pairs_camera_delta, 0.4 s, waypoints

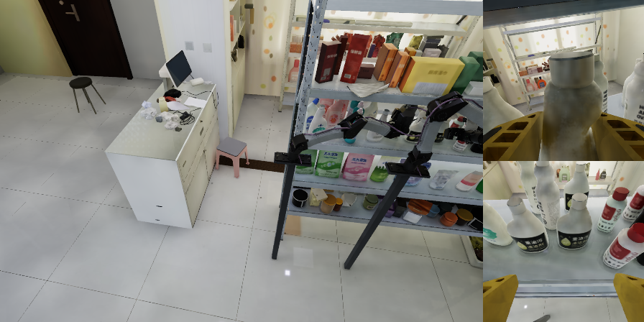R 1143 -145 1390, 12 -23 97, 99 10 -10, 94. L 946 -290 1540, 36 -68 63, 93 34 -16, 45. Camera 1031, 0 -72 -69

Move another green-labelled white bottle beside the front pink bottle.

R: position x=+0 y=+0 z=+0 rotation rx=+0.1 ry=-0.1 rz=+0.1 grip=-1 | L: position x=-8 y=+18 z=-30 rotation rx=-0.2 ry=+3.0 rz=+0.2 grip=-16
